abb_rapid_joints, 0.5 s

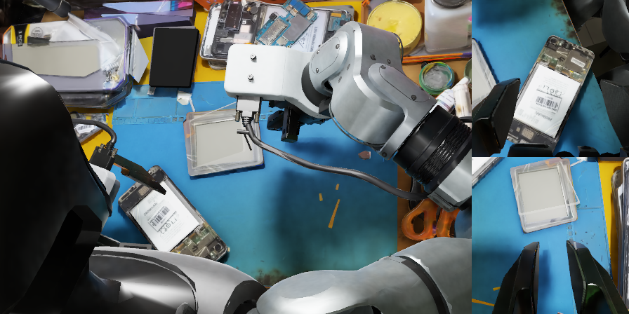R joints -50 -48 35 -22 14 49 63, 241 -41 81, 0 61 -79, 100 -1 -1, 20. L joints -25 94 -43 -38 -30 3 -50, 116 96 73, -21 -65 -73, -95 30 1, 66. Camera 5 -201 729, 26 28 -92, 13 -96 -26
T_ROB_R: MoveAbsJ [-49.8,-47.9,34.7,-22.5,14.3,49.3,63.4], vmax, fine, tool0;
T_ROB_R: g_MoveTo 19.7;
T_ROB_L: MoveAbsJ [-25.2,93.5,-43.0,-38.3,-30.2,3.3,-50.2], vmax, fine, tool0;
T_ROB_L: g_MoveTo 66.2;

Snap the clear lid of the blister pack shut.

T_ROB_R: MoveAbsJ [-59.3,-39.0,44.8,-22.8,10.5,63.2,60.4], vmax, fine, tool0;
T_ROB_R: g_MoveTo 19.6;
T_ROB_L: MoveAbsJ [-25.2,93.5,-43.0,-38.2,-30.2,3.3,-50.2], vmax, fine, tool0;
T_ROB_L: g_MoveTo 65.7;
